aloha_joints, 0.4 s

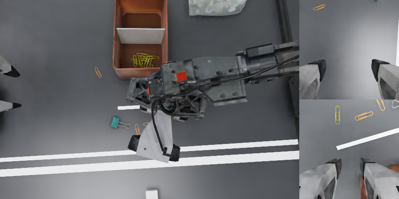R joints 1 21 3 0 69 -71, -18 -39 103, 1 1 -100, 29 96 1, 23. L joints 7 -51 57 -3 53 3, 18 257 184, 3 -51 -86, -100 -8 1, 56. Camera -130 6 714, 21 -2 -98, -6 -100 1
[0.122, -0.883, 1.002, -0.044, 0.920, 0.050, 0.98, 0.016, 0.358, 0.049, -0.005, 1.196, -1.232, 0.40]

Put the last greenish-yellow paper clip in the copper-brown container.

[0.122, -0.883, 1.002, -0.044, 0.920, 0.050, 1.00, 0.111, 0.461, 0.178, 0.004, 0.977, -1.095, 0.40]
